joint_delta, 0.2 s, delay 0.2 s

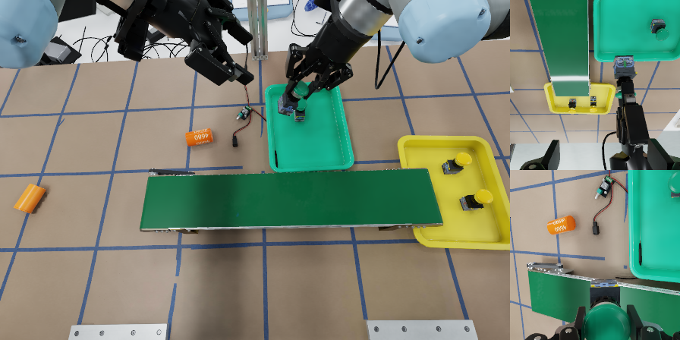R joints 93 -77 81 -94 -62 3, 575 -85 325, -4 45 -89, 0 -89 -45, 40. L joints -96 -96 -78 -90 49 -99, 522 9 466, 1 -66 -75, 100 1 1, 81. Camera 184 -18 792, 41 5 -91, -1 -100 -6

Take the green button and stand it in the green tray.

R556625541326267559460 L500500500500500500501
